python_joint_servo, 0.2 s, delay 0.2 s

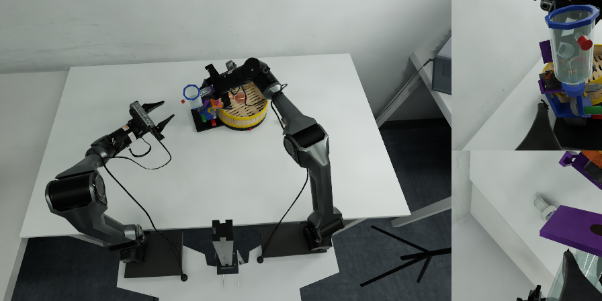R joints 22 126 -121 44 61 58, 454 48 219, 20 76 -63, -63 -39 -67, 22. L joints 11 91 -43 72 -64 -15, 385 174 220, 66 -74 -13, -70 -53 -47, 47. Camera -144 -4 924, 46 -1 -89, -6 -100 -1
right.servo_j([0.389, 2.191, -2.117, 0.774, 1.057, 1.011])
right.gripper.move(0.022)
left.servo_j([0.190, 1.594, -0.745, 1.259, -1.109, -0.263])
left.gripper.move(0.047)

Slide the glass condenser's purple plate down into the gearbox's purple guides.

right.servo_j([0.400, 2.274, -2.277, 0.673, 1.045, 1.410])
right.gripper.move(0.008)
left.servo_j([0.191, 1.594, -0.746, 1.261, -1.109, -0.263])
left.gripper.move(0.048)
